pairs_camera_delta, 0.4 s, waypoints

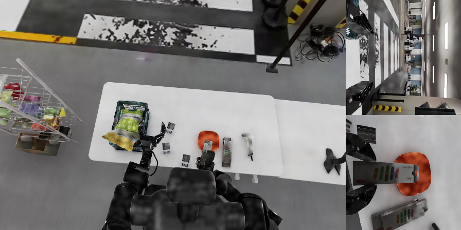R 203 293 1378, 13 -14 98, 96 26 -9, 53. L -108 25 1234, 15 -91 39, 99 14 -5, 97. Camera 1457, 1 -37 -93

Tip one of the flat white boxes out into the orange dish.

R: position x=+1 y=+0 z=+3 rotation rx=-7.1 ry=-1.6 rz=+0.9 grip=-11 | L: position x=-1 y=+0 z=+0 rotation rx=-0.1 ry=+0.1 rz=-0.3 grip=-46
